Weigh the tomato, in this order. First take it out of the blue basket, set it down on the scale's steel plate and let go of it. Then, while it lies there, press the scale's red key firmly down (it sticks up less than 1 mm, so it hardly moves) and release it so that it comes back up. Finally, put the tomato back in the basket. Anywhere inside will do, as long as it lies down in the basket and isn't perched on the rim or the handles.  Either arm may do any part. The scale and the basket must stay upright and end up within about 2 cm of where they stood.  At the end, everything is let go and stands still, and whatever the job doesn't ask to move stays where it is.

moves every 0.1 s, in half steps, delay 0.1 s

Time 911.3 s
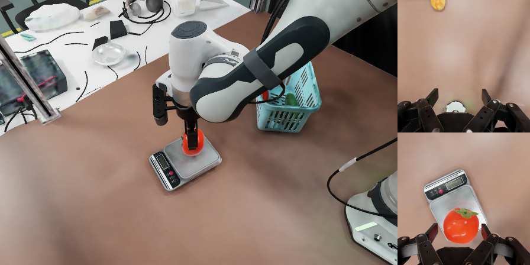C554 R494661361500600498489502599088e585527330 L340568223508600494561499579088e416516144

R512554505
R510530504
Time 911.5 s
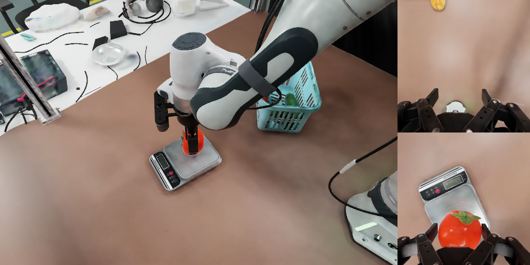C554 R494667361500600498489502599088e583529332 L340568223508600494561499579088e416516144

R510514504
R510502504
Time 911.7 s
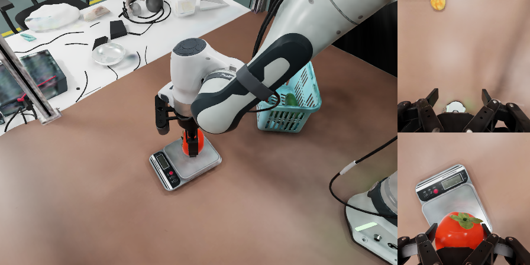C554 R494670361500600497489503599088e581530333 L340568223508600494561499579088e416516144

R510498506
R510498504
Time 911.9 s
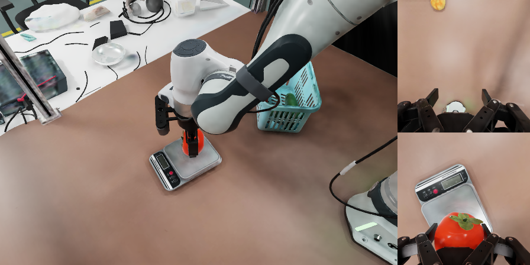C554 R494670361500600497489503599088e581530333 L340568223508600494561499579088e416516144

R512498505
R512498503
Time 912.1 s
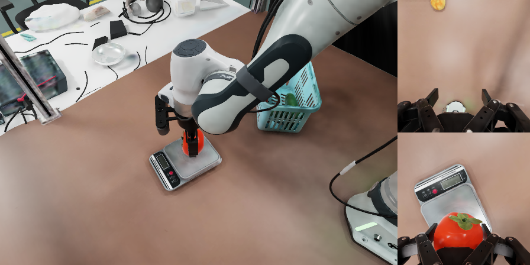C554 R494670362500600498489502599088e581530333 L340568223508600494561499579088e416516144

R510498500
R508496498
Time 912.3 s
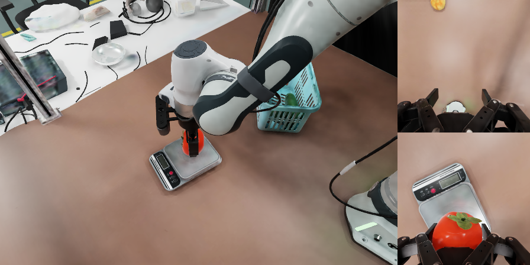C554 R494671362500600499490501599088e581530333 L340568223508600494561499579088e416516144

R506494496
R504492498
